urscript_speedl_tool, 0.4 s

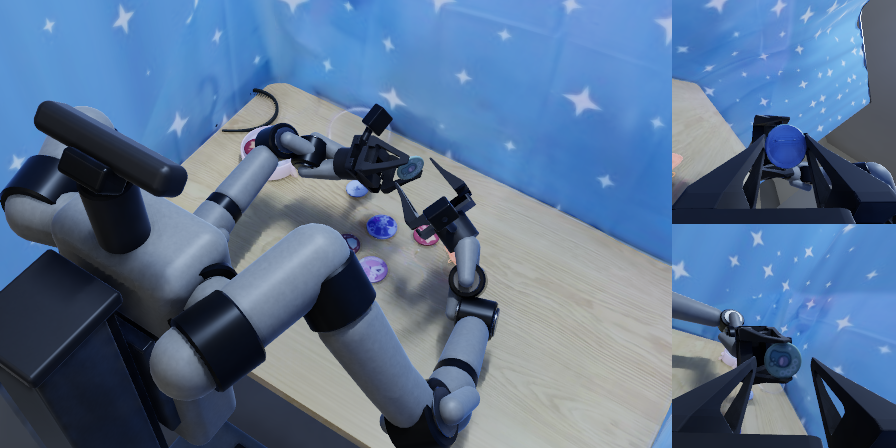R 133 965 868, -54 -32 78, 80 -48 36, 66. L 121 965 891, 82 -40 -42, -50 -85 -17, 48. Camera 1177, 0 78 62, 100 0 0

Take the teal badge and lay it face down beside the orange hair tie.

speedl(in_tool([0.006, 0.065, -0.126, -0.09, -0.24, 0.11]), a=5) # right
rq_move(66) # right
speedl(in_tool([0.001, -0.027, 0.008, 0.27, -0.18, 0.20]), a=5) # left
rq_move(244) # left
